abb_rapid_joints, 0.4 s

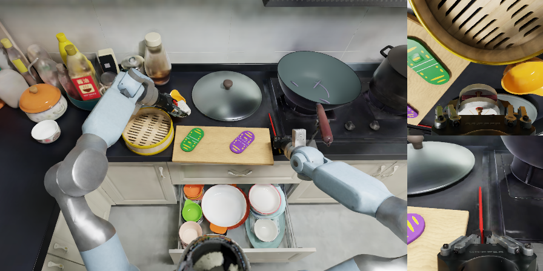R joints -85 -43 44 110 137 -9 21, 619 -303 9, 77 6 -64, 7 -100 0, 6. L joints 106 71 -57 -54 72 -25 -58, 699 105 97, 33 -56 -77, 86 51 0, 66. Camera 2 18 891, 58 0 -82, 0 -100 0
T_ROB_R: MoveAbsJ [-84.7,-43.0,44.4,109.9,137.2,-8.6,21.4], vmax, fine, tool0;
T_ROB_R: g_MoveTo 5.5;
T_ROB_L: MoveAbsJ [105.9,71.1,-56.6,-54.3,72.4,-24.7,-57.6], vmax, fine, tool0;
T_ROB_L: g_MoveTo 65.8;

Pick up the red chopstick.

T_ROB_R: MoveAbsJ [-84.6,-43.0,44.4,109.7,137.5,-9.0,21.4], vmax, fine, tool0;
T_ROB_R: g_MoveTo 0.0;
T_ROB_L: MoveAbsJ [111.6,73.3,-56.3,-43.5,70.3,-29.1,-57.1], vmax, fine, tool0;
T_ROB_L: g_MoveTo 24.6;
